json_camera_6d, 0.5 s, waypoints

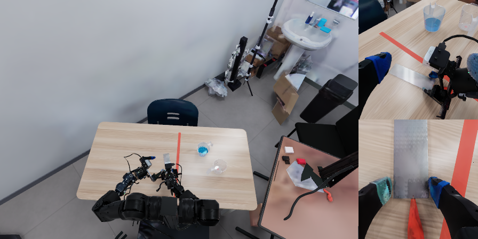R -75 360 1363, -13 -15 98, 98 -15 11, 43. L -127 273 1192, 79 -32 53, 58 69 -44, 90. Camera 1354, 1 -54 -84
{"right": {"position": [-0.075, 0.360, 1.363], "rotation": [-0.130, -0.977, -0.168, 0.983, -0.150, 0.108], "gripper": 0.043}, "left": {"position": [-0.127, 0.273, 1.192], "rotation": [0.225, -0.651, -0.725, 0.575, 0.689, -0.440], "gripper": 0.090}}

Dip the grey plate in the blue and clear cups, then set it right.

{"right": {"position": [-0.051, 0.332, 1.344], "rotation": [-0.276, -0.942, -0.192, 0.952, -0.296, 0.082], "gripper": 0.037}, "left": {"position": [-0.127, 0.274, 1.192], "rotation": [0.225, -0.650, -0.725, 0.575, 0.690, -0.440], "gripper": 0.090}}
